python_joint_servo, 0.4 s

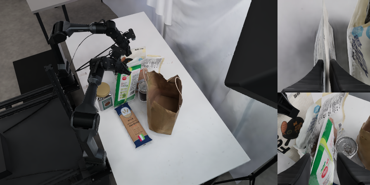R joints 57 89 -90 -22 56 35, 283 22 332, 60 37 -71, 49 -87 -3, 30. L joints -20 94 -82 6 59 -12, 387 197 234, 42 -4 -91, -13 -99 -2, 7. Camera 23 -745 1217, 24 53 -81, 91 -41 0
right.servo_j([1.001, 1.561, -1.571, -0.380, 0.980, 0.612])
right.gripper.move(0.030)
left.servo_j([-0.354, 1.634, -1.432, 0.102, 1.029, -0.209])
left.gripper.move(0.007)

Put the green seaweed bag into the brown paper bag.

right.servo_j([1.072, 1.653, -1.548, -0.459, 1.023, 0.873])
right.gripper.move(0.055)
left.servo_j([-0.354, 1.634, -1.432, 0.103, 1.029, -0.209])
left.gripper.move(0.000)
